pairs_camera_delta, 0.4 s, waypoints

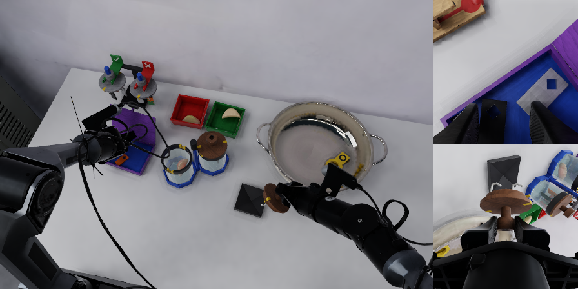R 158 106 718, -38 -14 91, -81 -43 -40, 26. L -297 12 872, -31 7 95, 81 -51 30, 33. Camera 796, 0 -48 -88

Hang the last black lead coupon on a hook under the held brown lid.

R: position x=+0 y=+0 z=+0 grip=-26 | L: position x=-2 y=+8 z=+3 rotation rx=+0.0 ry=+0.9 rz=+0.0 grip=+1
